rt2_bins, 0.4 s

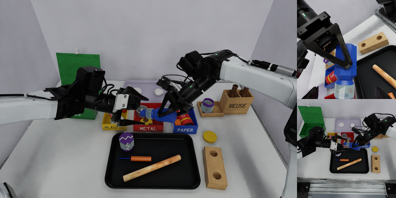R 266 -46 229, -25 71 -66, -48 50 72, 44. L 254 25 256, 9 -93 -35, -81 14 -57, 74. Camera -169 5 677, 75 0 -66, 1 -100 1

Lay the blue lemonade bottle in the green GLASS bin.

0 128 128 127 128 127 129 255 128 128 128 127 128 129 53
